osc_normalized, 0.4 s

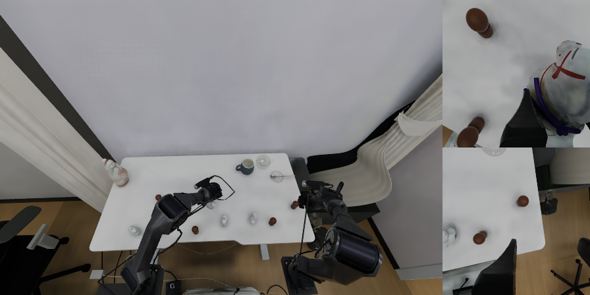R 250 -430 232, 24 -14 -96, -17 -98 10, 80. L 358 63 106, 28 19 -94, 51 -86 -2, 55. Camera -54 11 1057, 63 -3 -78, -5 -100 1

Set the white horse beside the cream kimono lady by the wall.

[0.000, 0.000, 0.000, 0.000, 0.000, 0.000, -0.60, 0.035, 0.075, 0.068, 0.006, 0.031, -0.019, 0.72]
